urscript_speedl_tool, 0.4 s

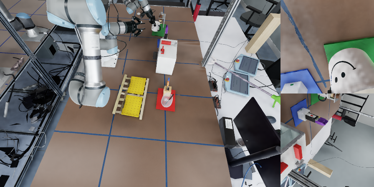R 30 590 1021, 81 23 54, -5 -89 46, 33. L 179 894 1571, 52 82 -23, 36 3 93, 10. Camera 1014, 1 82 57, 100 -1 0

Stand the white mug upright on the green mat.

speedl(in_tool([0.000, 0.000, 0.000, 0.00, 0.00, 0.00]), a=5) # right
rq_move(159) # right
speedl(in_tool([-0.011, 0.002, 0.011, -0.05, -0.01, 0.13]), a=5) # left
rq_move(255) # left
